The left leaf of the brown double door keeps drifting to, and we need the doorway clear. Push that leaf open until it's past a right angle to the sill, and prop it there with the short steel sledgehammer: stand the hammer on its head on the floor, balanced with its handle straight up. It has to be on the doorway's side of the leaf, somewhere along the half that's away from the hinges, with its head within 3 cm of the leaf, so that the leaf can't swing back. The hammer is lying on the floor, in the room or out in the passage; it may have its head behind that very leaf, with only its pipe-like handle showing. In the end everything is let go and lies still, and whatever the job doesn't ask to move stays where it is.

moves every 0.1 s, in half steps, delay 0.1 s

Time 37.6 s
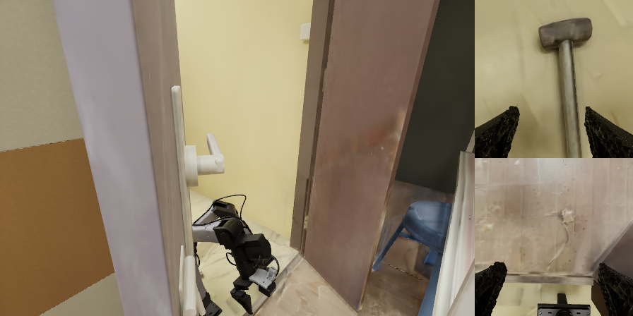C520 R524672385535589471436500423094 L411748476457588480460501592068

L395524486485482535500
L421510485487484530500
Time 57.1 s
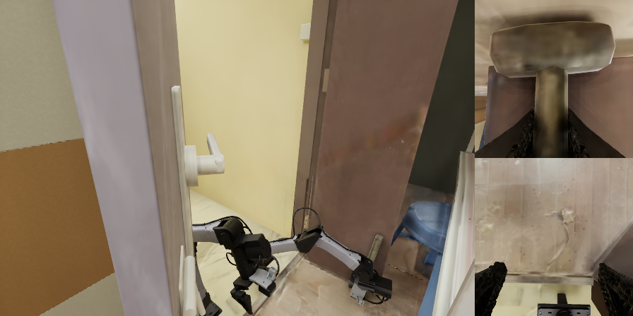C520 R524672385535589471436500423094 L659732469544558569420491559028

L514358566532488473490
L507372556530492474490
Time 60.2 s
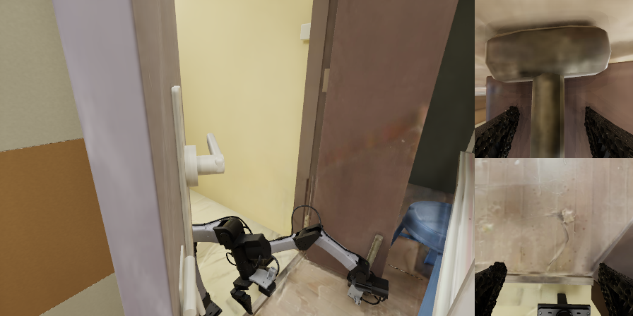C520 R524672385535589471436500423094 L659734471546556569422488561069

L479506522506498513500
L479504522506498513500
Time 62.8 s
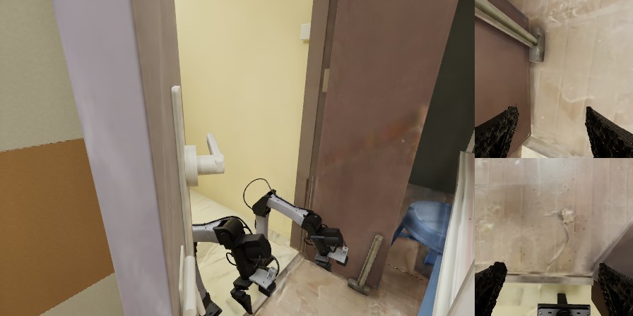C520 R524672385535589471436500423094 L614703460550586505450534421070

L451474502437460496500
L463482501453472497500
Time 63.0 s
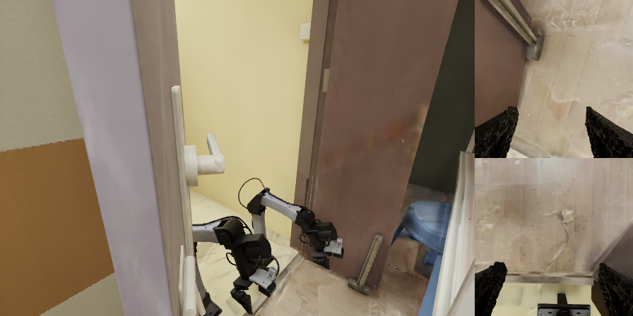C520 R524672385535589471436500423094 L610701461552585497460522411070

L472486502464478498500
L481494502476486500500
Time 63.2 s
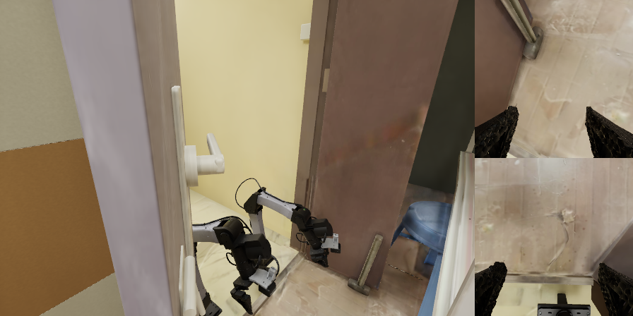C520 R524672385535589471436500423094 L608699461554584493467513406070

L485498505483492501500
L487500506487496501500
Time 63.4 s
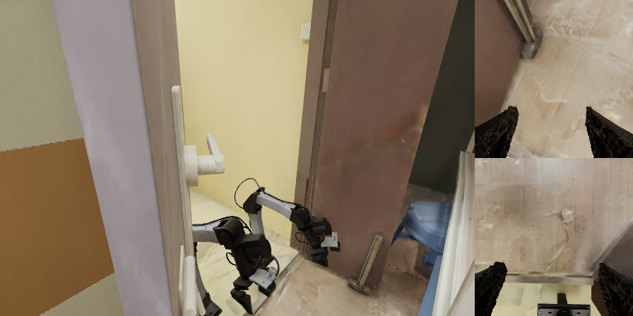C520 R524672385535589471436500423094 L608699461554584491470509405070

L488498508491498500500
L486498508491498500500
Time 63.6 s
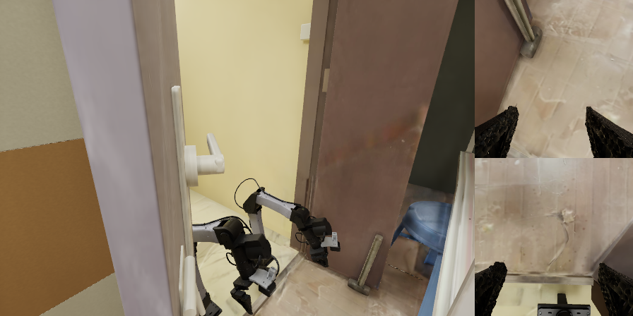C520 R524672385535589471436500423094 L608699460554584491471508405070

L485498507494498501500
L486498508494498501500
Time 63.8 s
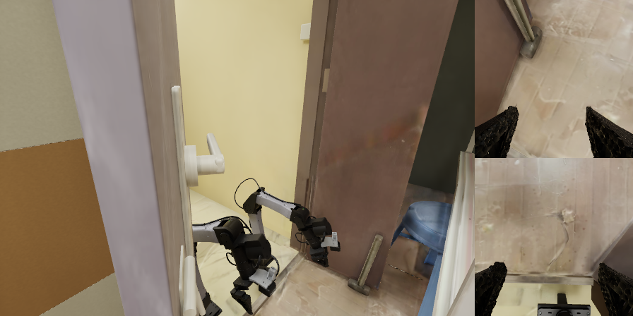C520 R524672385535589471436500423094 L608699460554584491471508405070

L486498508494500501500
L485498507494500501500
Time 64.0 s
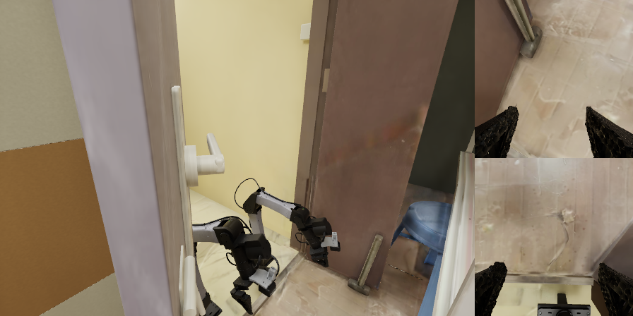C520 R524672385535589471436500423094 L608699460554584490471507404070

L485498507494500501500
L486498508494500501500
L486496508494500501500
L486498508494500501500
L486498508494500501500
L486498508494500501500
L486496508494500501500
L486496508494500501500
L488498508
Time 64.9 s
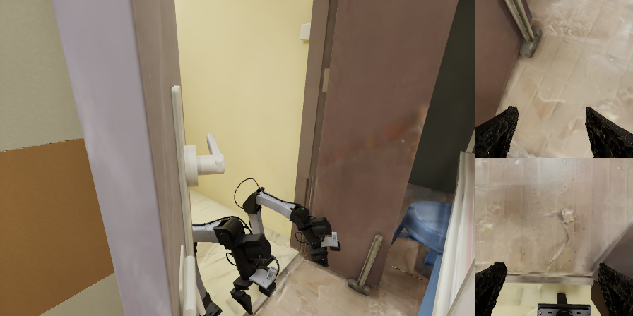C520 R524672385535589471436500423094 L608698461554584490471507404070

L487500506
L490502507
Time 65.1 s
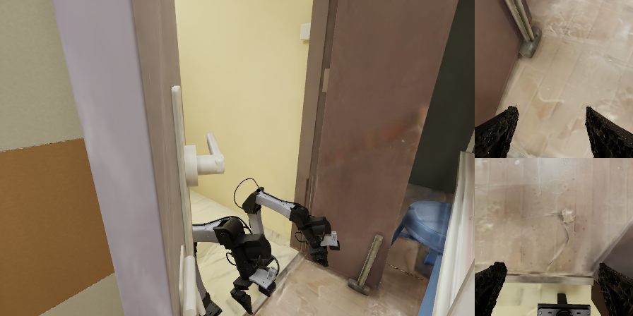C520 R524672385535589471436500423094 L607698461554584489471506404070

L490502507
L490502507
L490502507
L490502507
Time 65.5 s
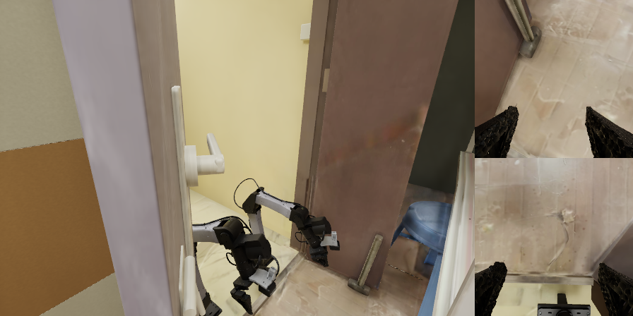C520 R524672385535589471436500423094 L607698461554584489471506404070

L491500504
L494498501
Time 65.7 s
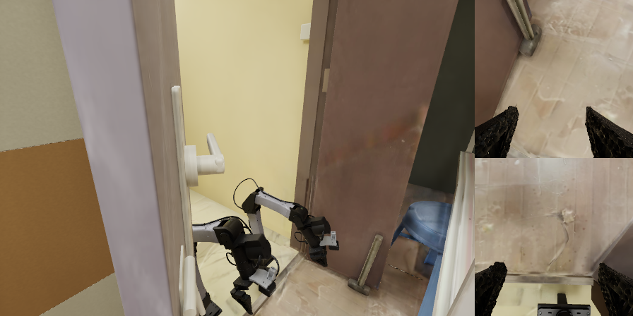C520 R524672385535589471436500423094 L607699461554584489472505404070

L497498499
hold
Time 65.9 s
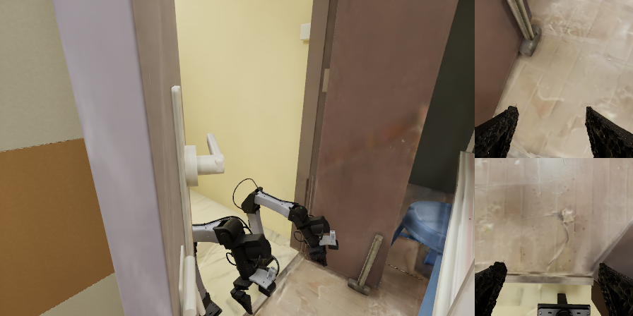C520 R524672385535589471436500423094 L606698461554583488472505404070

hold
hold
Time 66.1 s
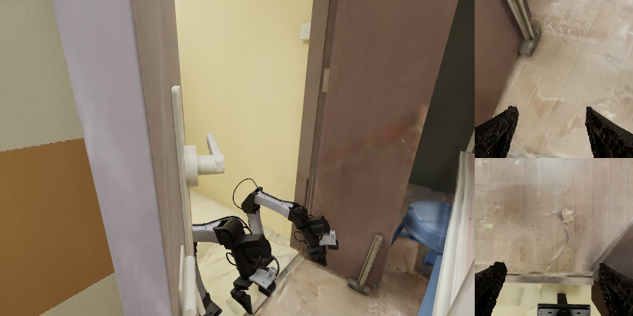C520 R524672385535589471436500423094 L606698461554583488471505404070

hold
hold
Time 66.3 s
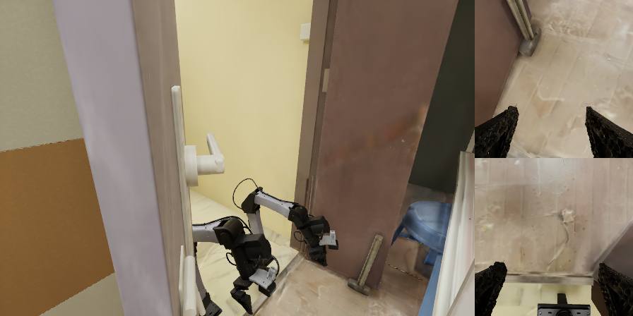C520 R524672385535589471436500423094 L606698461554583488471505404070

hold
hold
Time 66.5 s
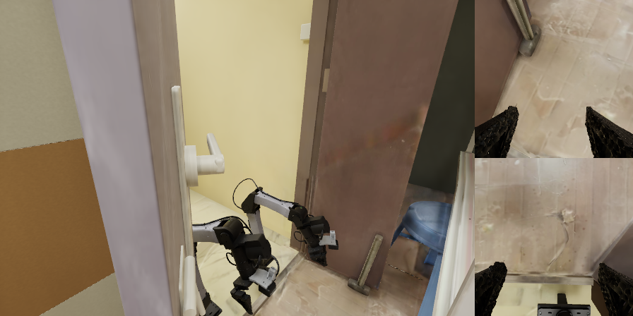C520 R524672385535589471436500423094 L606698461554583488471505404070

hold
hold
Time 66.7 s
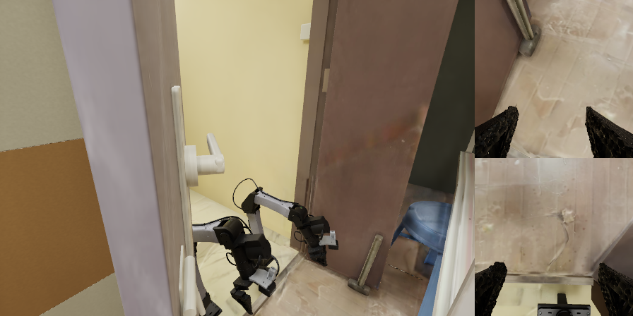C520 R524672385535589471436500423094 L606698461554584488471505404070

hold
hold
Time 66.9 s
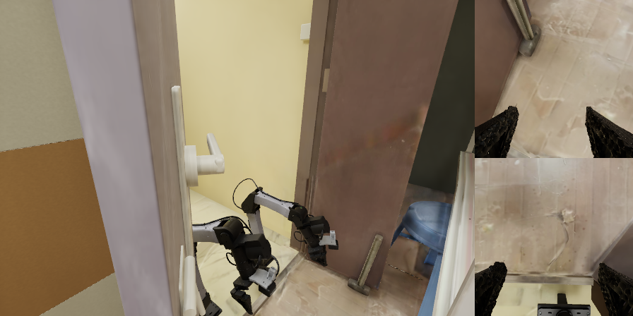C520 R524672385535589471436500423094 L606698461554584488471505404070

hold
hold
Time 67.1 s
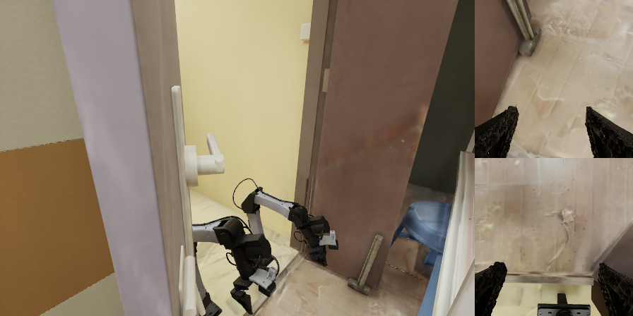C520 R524672385535589471436500423094 L606698461554584488471505404070

done
